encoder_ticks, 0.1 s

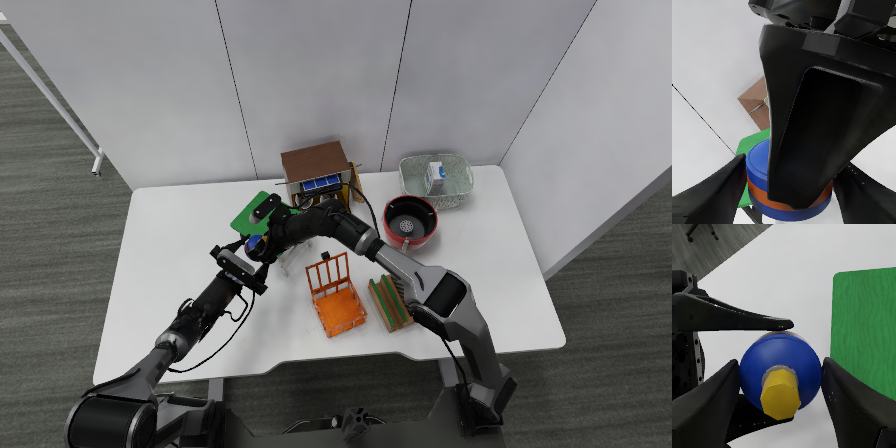R joints 48 124 -119 25 53 -15, 332 163 233, 15 69 -71, 83 -48 -28, 57. L joints -7 73 -23 35 -35 3, 329 176 218, 83 -49 -26, -55 -71 -43, 61. Camera -97 25 1035, 51 -4 -86, -6 -100 0
2590,3462,697,2331,2648,1872,57,1971,2877,1791,2446,1646,2079,61

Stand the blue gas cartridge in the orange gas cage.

2590,3460,701,2331,2646,1874,16,1972,2879,1794,2440,1637,2085,80
